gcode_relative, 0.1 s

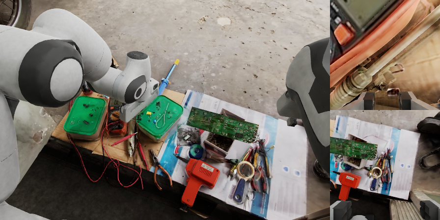R 323 -399 370, -1 3 -100, -3 -100 -3, 78. L 502 81 28, -19 2 -98, 87 -46 -17, 27. Camera 6 -100 840, 54 8 -83, 15 -99 0

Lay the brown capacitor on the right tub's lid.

T2 G91 G1 X0.0 Y0.0 Z0.0 A0.0 B0.0 C0.0 S27.4
